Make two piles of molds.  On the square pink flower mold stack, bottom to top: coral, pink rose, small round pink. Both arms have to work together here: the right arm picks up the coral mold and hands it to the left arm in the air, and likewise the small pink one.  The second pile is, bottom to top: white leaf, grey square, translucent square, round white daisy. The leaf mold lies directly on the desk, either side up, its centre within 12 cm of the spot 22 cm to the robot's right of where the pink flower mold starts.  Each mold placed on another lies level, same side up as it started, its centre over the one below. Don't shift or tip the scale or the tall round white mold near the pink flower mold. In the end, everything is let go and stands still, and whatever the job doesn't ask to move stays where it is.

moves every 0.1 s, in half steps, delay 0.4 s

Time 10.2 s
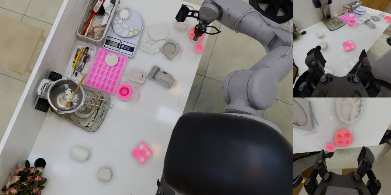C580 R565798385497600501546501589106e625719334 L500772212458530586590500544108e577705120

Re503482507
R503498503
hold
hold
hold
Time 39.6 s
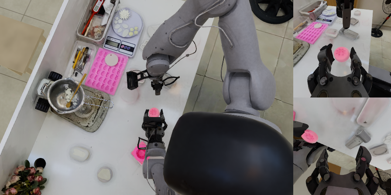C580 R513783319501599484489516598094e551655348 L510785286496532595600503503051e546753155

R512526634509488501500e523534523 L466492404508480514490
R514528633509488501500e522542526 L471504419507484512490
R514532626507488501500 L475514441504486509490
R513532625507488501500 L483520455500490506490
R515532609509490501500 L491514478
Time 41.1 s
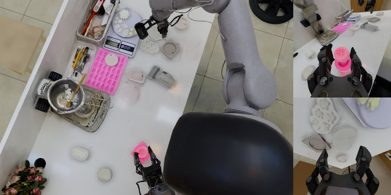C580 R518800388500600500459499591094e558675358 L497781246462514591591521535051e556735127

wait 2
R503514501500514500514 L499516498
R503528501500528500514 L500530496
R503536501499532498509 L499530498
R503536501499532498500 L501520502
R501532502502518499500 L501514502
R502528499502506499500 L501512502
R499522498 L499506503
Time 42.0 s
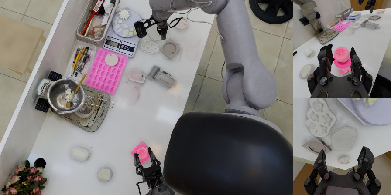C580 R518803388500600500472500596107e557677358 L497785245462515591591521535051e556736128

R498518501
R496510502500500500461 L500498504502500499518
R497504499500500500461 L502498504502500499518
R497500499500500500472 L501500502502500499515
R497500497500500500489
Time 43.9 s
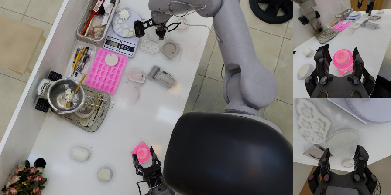C580 R518806387501600500483500599080e555680358 L497784245462514591591520535068e555735127

R496490365e526484500 L539502397494498481500
R494498355 L536506409493498483500
R495498357 L529504425494498485500
R496498359 L523502445495498489500
R499500357 L517502458497500493500
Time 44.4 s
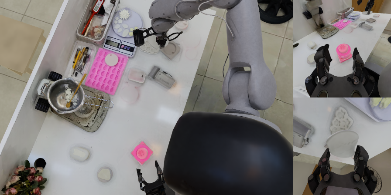C580 R518795369501600502484498599080e563669357 L502777229462521590592508537068e556718115

R499500357e464520496 L510500478
R499500357e455528495 L505500491
R500508359
R501516361
R504534386
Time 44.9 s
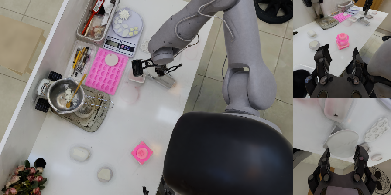C580 R516794335500600502485498599080e558669356 L508778214463527589592500539068e554703109

R505548407497494499490
R505550444
R504546464
R503526486
R502510495e488502492
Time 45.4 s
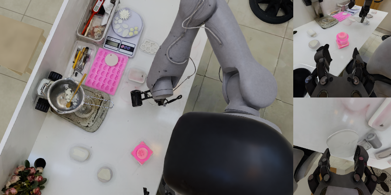C580 R515798304500600501484499599080e542678352 L508778213463528589592500538068e554702108

Re494494496
hold
hold
hold
R502512504
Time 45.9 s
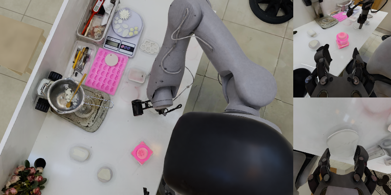C580 R516806297500600500483500599080e535685349 L508778213463528589592500538068e554702108

R501524502
R503528501
R503522501e478500483
R502512499500500500523e481494486
R499504503502498499523
R498500501500500500518
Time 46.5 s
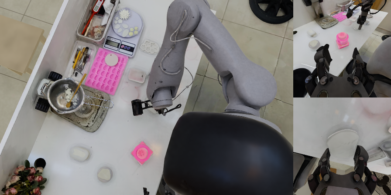C580 R515808298500600500483500599080e534686348 L508778213463528589592500538068e554702108

R500500500
hold
hold
hold
hold
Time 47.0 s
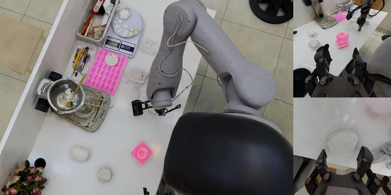C580 R515810298500600500483500599102e532686346 L508778213463528589592500538068e554702108

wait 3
R500482500
R500466500
R499438509501506502500
R501420517501510502500
R509436563501528502500e578442537
R517462608501542502500e609458550
R526484634501552502500
R526492636501552502500
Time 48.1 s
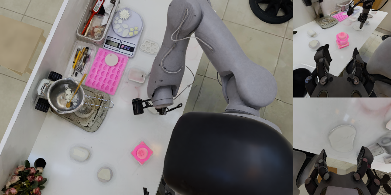C580 R517802298501600500485500599102e537681349 L508778213463528589592500538068e554702108

R527496638500554500500
R525494639501554502500
R523498640502552504500
R524502637501550502500e597528505
R522508621501544502500e572532502
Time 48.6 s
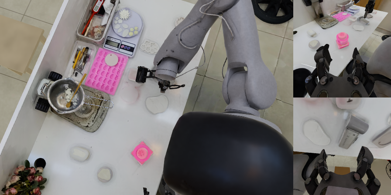C580 R523795325501600500522500598102e562673358 L508778213463528589592500538068e554702108

R516516602502540504500
R513518573501530502500
R510520554500522500500
R506512526500510500500
R502504510
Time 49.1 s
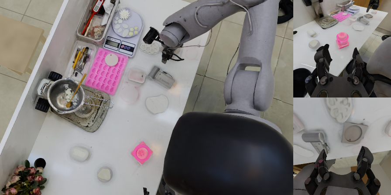C580 R529796357501600500560500580102e585677360 L508778213463528589592500538068e554702108

hold
hold
hold
R500524500500504500500
R499548498500506500500
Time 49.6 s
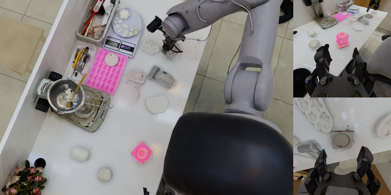C580 R531799366500600500569500572102e587681361 L508778213463528589592500538068e554702108

R507552495499506498500
R508542494
R506528498
R503520501
R501512502499500498464
R500504500500500500464
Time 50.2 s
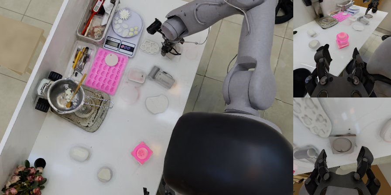C580 R531807366500600500572500570102e585686361 L508778213463528589592500538068e554702108

R498500501502500499475
R500500500502500499488
R500500500500500500488
R500500500500500500488
hold
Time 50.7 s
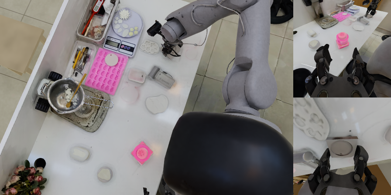C580 R531810365500600500572500570079e582686362 L508778213463528589592500538068e554702108

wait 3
R500484500
R500470500
R495446498499496503490
R493430494499492503490
R478432457500482504490
R467440427502470504490
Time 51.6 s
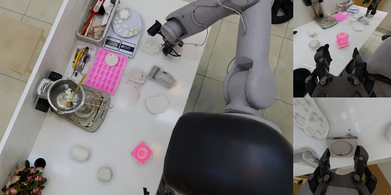C580 R532808365501600500571499570079e583686361 L508778213463528589592500538068e554702108

R470464398501462502490
R471486384500462500490e474512504
R473500373497462499490e447510507
R476504369497462499490
R479504372499460498490
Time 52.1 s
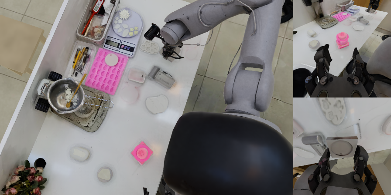C580 R529795355500600500559499580079e588681360 L508778213463528589592500538068e554702108

R478504373499458498490
R477506377499460498490
R478510379499462498490
R481520397499466498490
R486528415499470498490
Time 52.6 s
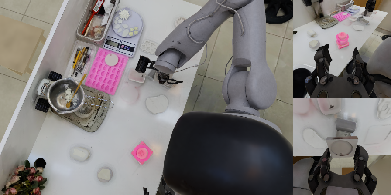C580 R521793325499600500531500595079e571680361 L508778213463528589592500538068e554702108

R490530444502478499490e417508461
R492530460500484500490e430500462
R498518484500490500490
R501508497
hold
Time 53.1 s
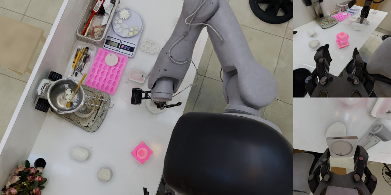C580 R516798301500600500504500600079e546683354 L508778213463528589592500538068e554702108

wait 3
R500516500
R500534500
R502534499
R502526499e469498478
R502518499e468488474
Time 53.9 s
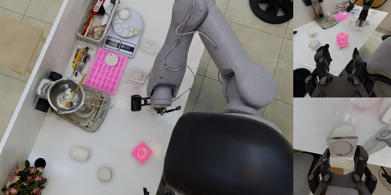C580 R515801297500600500499500600079e538683350 L508778213463528589592500538068e554702108

R500514504
R499508503502500499522
R500502500502500499522
R500500500500500500517
hold
